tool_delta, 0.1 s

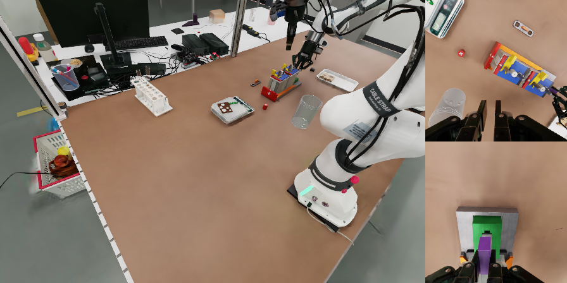R 564 592 1133, -23 93 -29, 73 -3 -69, 16. L 377 359 923, 22 97 11, 24 -16 96, 16. Camera 672, 6 75 66, 100 -8 0

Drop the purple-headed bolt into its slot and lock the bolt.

R501500501489502475485 L500500500500500500501
